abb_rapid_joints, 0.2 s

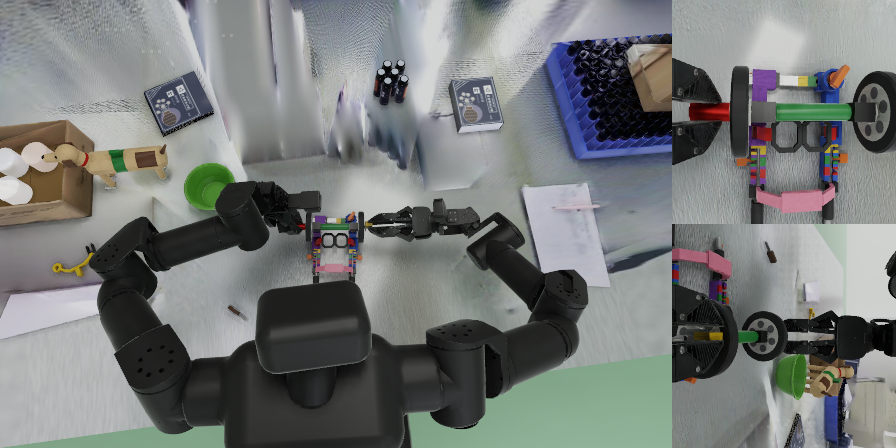R joints -27 -61 63 -80 -49 -31 57, 377 -148 129, 5 97 -25, 100 -6 0, 14. L joints -59 38 -76 -120 0 71 -64, 388 59 108, -1 -27 -96, -100 5 0, 18. Camera 43 -41 1224, 30 -1 -96, -4 -100 -1
T_ROB_R: MoveAbsJ [-26.9,-60.9,63.1,-80.4,-48.9,-31.5,56.6], vmax, fine, tool0;
T_ROB_R: g_MoveTo 13.7;
T_ROB_L: MoveAbsJ [-58.8,37.8,-76.0,-119.7,-0.5,71.2,-64.5], vmax, fine, tool0;
T_ROB_L: g_MoveTo 17.8;

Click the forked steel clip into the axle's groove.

T_ROB_R: MoveAbsJ [-26.8,-60.1,63.3,-79.1,-48.6,-31.9,57.0], vmax, fine, tool0;
T_ROB_R: g_MoveTo 0.0;
T_ROB_L: MoveAbsJ [-58.8,37.8,-76.0,-119.7,-0.5,71.3,-64.5], vmax, fine, tool0;
T_ROB_L: g_MoveTo 0.0;
